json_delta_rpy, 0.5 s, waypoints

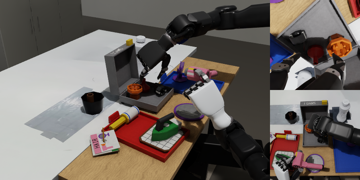R 510 26 90, 24 -19 -95, 60 80 0, 64, tips 22 54 204, 18 136 202, 3 68 134, -20 76 137, -43 84 138. L 308 99 187, 68 -65 34, 12 56 82, 41, tips 5 81 186, 9 144 182, 20 97 133, 42 104 129, 65 111 125. Camera 57 906 578, 45 -76 -48, -86 -51 1

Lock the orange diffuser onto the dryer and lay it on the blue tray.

{"right": {"position": {"x": 25.9, "y": 31.4, "z": 5.3}, "rotation": {"roll": 1.3, "pitch": 1.0, "yaw": -11.6}, "grip": 0.78, "thumb": {"thumb_x": 0.1, "thumb_y": -1.8, "thumb_z": -0.2}, "index": {"index_x": 0.2, "index_y": 1.8, "index_z": -0.4}, "middle": {"middle_x": 0.0, "middle_y": 0.0, "middle_z": -0.1}}, "left": {"position": {"x": 0.1, "y": -0.1, "z": -0.1}, "rotation": {"roll": 0.1, "pitch": 0.1, "yaw": 0.0}, "grip": 0.35, "thumb": {"thumb_x": -0.1, "thumb_y": -0.6, "thumb_z": 0.1}, "index": {"index_x": 0.0, "index_y": 0.6, "index_z": 0.0}}}
